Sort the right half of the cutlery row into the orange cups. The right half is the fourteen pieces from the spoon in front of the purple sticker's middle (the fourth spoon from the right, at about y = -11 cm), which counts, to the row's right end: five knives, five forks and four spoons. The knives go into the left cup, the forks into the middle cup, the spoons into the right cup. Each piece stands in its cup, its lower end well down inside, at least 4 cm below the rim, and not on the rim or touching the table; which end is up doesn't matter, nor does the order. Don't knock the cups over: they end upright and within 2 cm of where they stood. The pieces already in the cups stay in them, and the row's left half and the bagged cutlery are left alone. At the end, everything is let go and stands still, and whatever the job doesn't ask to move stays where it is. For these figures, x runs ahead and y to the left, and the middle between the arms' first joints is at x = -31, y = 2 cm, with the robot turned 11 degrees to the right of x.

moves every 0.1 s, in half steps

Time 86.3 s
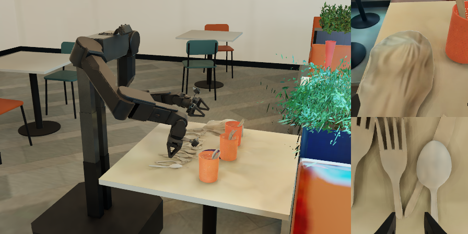C520 R496703659473596503494501400026e452618623 L545683758588538472469503405099e435679807

R511526518e529494521
R510516506
R520504497496502495500
R516502498
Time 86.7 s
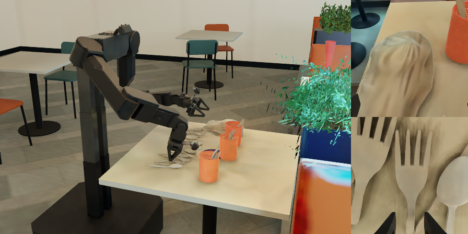C520 R496708662472596502494501400026e456619626 L545683758588538472469503405099e435679807

R508500500e511488503
R508496498e509486502
R506492492
R512490492
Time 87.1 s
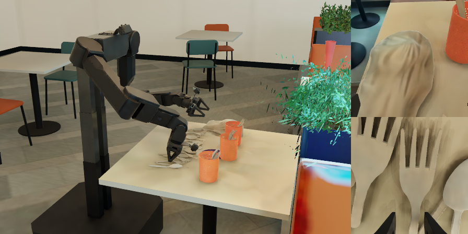C520 R495709663471596503494501400026e457619627 L545683758588538472469503405099e435679807

R514490492
R512488492
R510492493
R505496496
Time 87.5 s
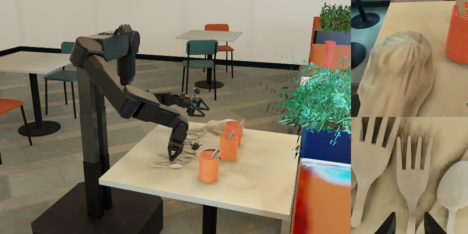C520 R497708662473596502494500400026e457618627 L545683758588538472469503405099e435679807

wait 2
R502500499
R504502499
R504504499500502500500
R504506499
R503510503
